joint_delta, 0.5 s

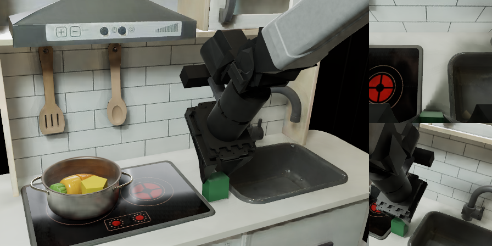R joints 6 101 60 -13 3 4, 402 33 40, 59 0 -80, 1 -100 0, 34. Camera -120 342 384, 83 -40 -38, -42 -91 4

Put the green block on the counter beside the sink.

R500502500500500500523
